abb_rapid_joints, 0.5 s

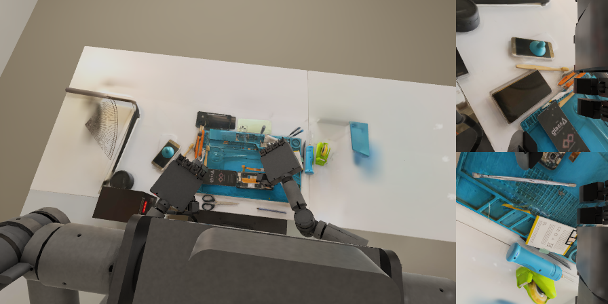R joints 102 -98 17 50 -74 -43 -105, 333 -131 52, -10 -46 -88, -96 28 -4, 72, tips -106 -35 153, -140 -108 147, -121 -131 149, -52 -80 42, -35 -101 41. L joints -25 -99 -73 112 -141 -32 11, 209 220 151, 7 26 -96, 96 23 13, 76, tips -107 43 150, -142 125 146, -117 143 148, -47 84 40, -29 104 40. Camera 87 50 1035, 29 4 -96, 14 -99 0
T_ROB_R: MoveAbsJ [102.0,-98.2,17.1,50.4,-74.4,-43.5,-104.5], vmax, fine, tool0;
T_ROB_R: g_MoveTo 71.6;
T_ROB_R: Set_thumb [-106.2,-35.3,152.8];
T_ROB_R: Set_index [-140.4,-108.4,146.7];
T_ROB_R: Set_middle [-120.7,-131.2,148.8];
T_ROB_R: Set_ring [-51.5,-80.1,41.8];
T_ROB_R: Set_little [-35.0,-101.4,40.6];
T_ROB_L: MoveAbsJ [-24.5,-98.9,-72.8,111.8,-140.9,-32.5,11.4], vmax, fine, tool0;
T_ROB_L: g_MoveTo 76.3;
T_ROB_L: Set_thumb [-107.0,43.2,149.7];
T_ROB_L: Set_index [-141.8,125.0,146.1];
T_ROB_L: Set_middle [-117.0,142.8,148.0];
T_ROB_L: Set_ring [-47.0,83.8,39.6];
T_ROB_L: Set_little [-28.9,103.8,39.8];

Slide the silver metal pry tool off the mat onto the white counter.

T_ROB_R: MoveAbsJ [102.4,-97.7,16.0,48.6,-76.0,-43.0,-101.0], vmax, fine, tool0;
T_ROB_R: g_MoveTo 69.8;
T_ROB_R: Set_thumb [-105.8,-35.1,152.9];
T_ROB_R: Set_index [-140.3,-108.3,146.7];
T_ROB_R: Set_middle [-120.3,-130.7,148.1];
T_ROB_R: Set_ring [-51.5,-80.2,41.9];
T_ROB_R: Set_little [-35.2,-101.5,40.0];
T_ROB_L: g_MoveTo 74.8;
T_ROB_L: Set_thumb [-106.9,43.4,149.6];
T_ROB_L: Set_index [-142.2,125.4,145.9];
T_ROB_L: Set_middle [-117.0,142.7,148.0];
T_ROB_L: Set_ring [-47.0,83.8,39.7];
T_ROB_L: Set_little [-28.9,103.8,40.1];
